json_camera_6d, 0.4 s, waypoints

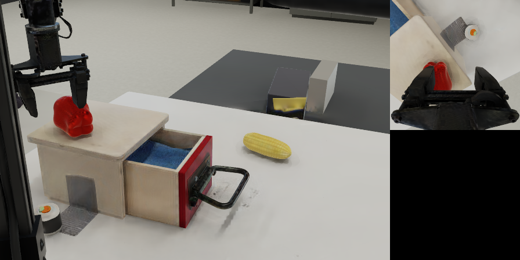R -184 -38 593, 0 90 43, -85 23 -47, 56. Camera 399, 0 -90 -45
{"arm": {"position": [-0.184, -0.038, 0.593], "rotation": [0.521, 0.369, -0.770, -0.853, 0.225, -0.470], "gripper": 0.056}}

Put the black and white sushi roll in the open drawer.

{"arm": {"position": [-0.198, 0.009, 0.566], "rotation": [0.434, 0.399, -0.807, -0.901, 0.191, -0.390], "gripper": 0.056}}
